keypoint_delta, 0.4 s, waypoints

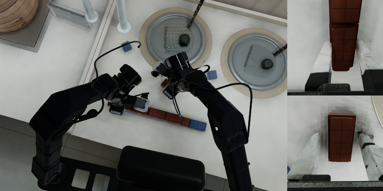R 102 950 254, -21 96 18, 66 0 75, 49. L -74 929 178, 14 99 -3, -26 1 -97, 31. Camera 967, 0 97 22, 100 0 0

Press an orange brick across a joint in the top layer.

R500499501503501502497501495 L500502500503500511497501487
